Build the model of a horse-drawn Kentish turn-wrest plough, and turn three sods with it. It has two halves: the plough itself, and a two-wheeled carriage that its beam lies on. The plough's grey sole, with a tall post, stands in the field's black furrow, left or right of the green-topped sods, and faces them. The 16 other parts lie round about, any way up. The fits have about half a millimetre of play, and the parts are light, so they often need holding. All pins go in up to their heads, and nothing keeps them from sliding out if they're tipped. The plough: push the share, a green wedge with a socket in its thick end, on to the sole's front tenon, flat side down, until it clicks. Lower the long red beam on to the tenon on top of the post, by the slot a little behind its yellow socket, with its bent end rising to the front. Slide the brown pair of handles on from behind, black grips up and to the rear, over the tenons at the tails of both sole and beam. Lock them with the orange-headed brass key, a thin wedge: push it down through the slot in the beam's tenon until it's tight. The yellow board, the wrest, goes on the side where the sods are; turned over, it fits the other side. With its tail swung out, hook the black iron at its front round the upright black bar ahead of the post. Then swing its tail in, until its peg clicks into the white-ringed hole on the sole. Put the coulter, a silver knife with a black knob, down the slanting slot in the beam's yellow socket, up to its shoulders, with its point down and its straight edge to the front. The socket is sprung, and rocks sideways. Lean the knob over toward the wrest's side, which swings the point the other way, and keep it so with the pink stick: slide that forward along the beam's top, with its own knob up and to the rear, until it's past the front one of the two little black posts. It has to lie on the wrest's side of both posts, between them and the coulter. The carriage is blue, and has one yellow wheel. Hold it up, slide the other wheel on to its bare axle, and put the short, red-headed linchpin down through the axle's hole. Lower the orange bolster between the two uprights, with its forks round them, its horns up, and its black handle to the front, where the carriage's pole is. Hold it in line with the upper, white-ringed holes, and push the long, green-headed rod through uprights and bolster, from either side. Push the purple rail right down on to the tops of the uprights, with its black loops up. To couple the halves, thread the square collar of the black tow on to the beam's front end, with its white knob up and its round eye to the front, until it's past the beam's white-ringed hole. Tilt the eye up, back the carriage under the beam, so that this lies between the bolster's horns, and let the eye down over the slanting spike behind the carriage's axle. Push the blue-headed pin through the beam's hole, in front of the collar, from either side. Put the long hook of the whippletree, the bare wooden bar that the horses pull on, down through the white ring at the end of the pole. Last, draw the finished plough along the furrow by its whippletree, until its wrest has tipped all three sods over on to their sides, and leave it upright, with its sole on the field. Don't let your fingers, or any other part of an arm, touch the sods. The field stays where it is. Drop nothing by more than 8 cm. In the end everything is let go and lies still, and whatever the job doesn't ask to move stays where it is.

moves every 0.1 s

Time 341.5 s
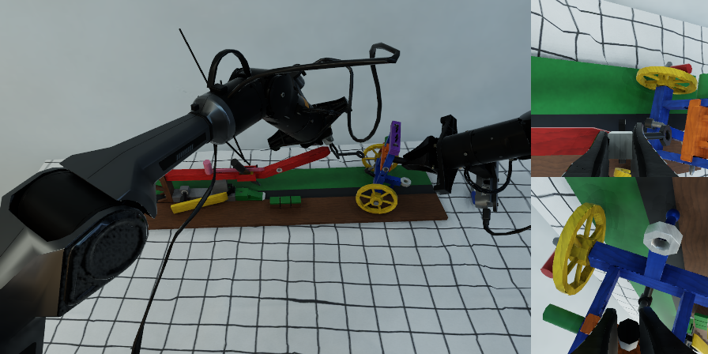C544 R564608372443567548473540412012 L524592375548573549584446497011

hold
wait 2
L497501500
L494501500
L494502501
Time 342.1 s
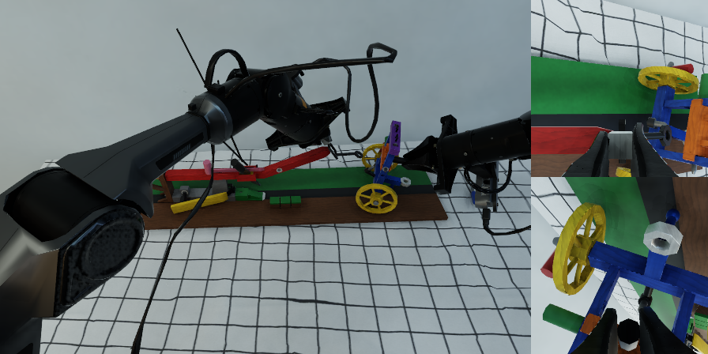C544 R564608372443567548473540412012 L523592375548573549584446497011

L494502501
L494503501
L494503500
L494503500
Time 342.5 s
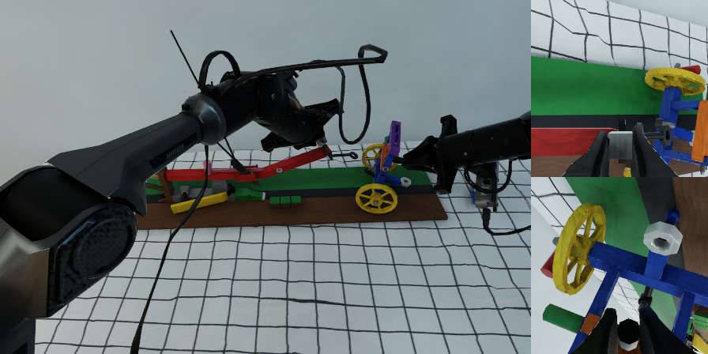C544 R564608372443567548473540412012 L521593375548573549584446498011

L493504500
L494503500
L493503500
L493503500
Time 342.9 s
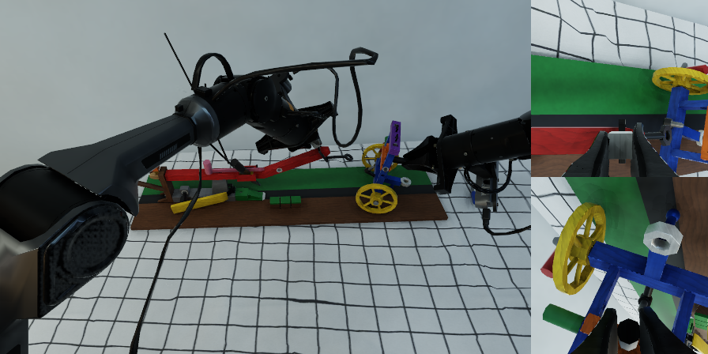C544 R564608372443567548473540412012 L519594375548573549584446497011

L494503501
L497502501
hold
hold
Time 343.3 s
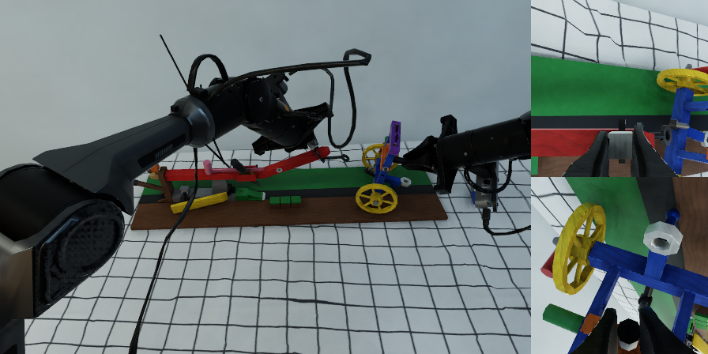C544 R564608372443567548473540412012 L517594375548572549584446497011

hold
R494500502500497497490 L492504500
R488500504499493495490 L485507501499500499490
R481501503499490494490 L479510502499500498490
R477505501497489494490 L478510502500501497490
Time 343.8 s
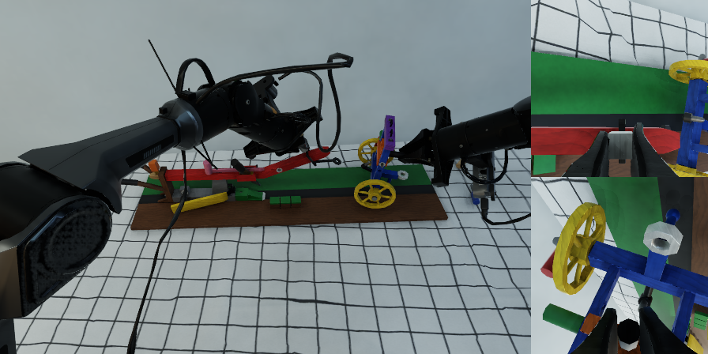C544 R561605375443568546481543412012 L512597375549572548583445498011

R476508499496488494490 L479510501500501497490
R476508499496488494490 L480509500500501497490
R478507500497489495490 L480509500500500496490
R479507500497491495490 L480509500500500495490
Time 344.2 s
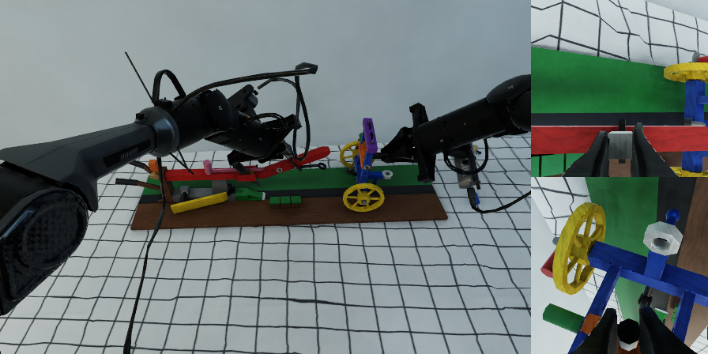C544 R553606375441572537495542409012 L505600375552570548581441498011

R480508500497493496490 L480510501500500494490
R481508499497495497490 L480510501500500494490
R482509499498498498490 L481509500500500495490
R483509499 L483508500500500495490
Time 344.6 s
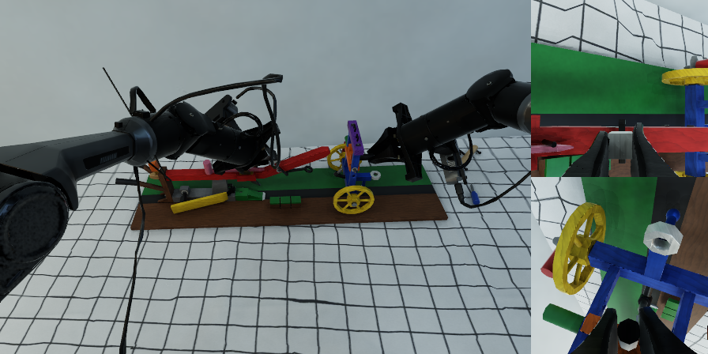C544 R547606375441574532501541409012 L498603375556567548577436499011

R484509501 L490505500500501497490
R485509501 L496502500
R491508502
R496507503 L501501498
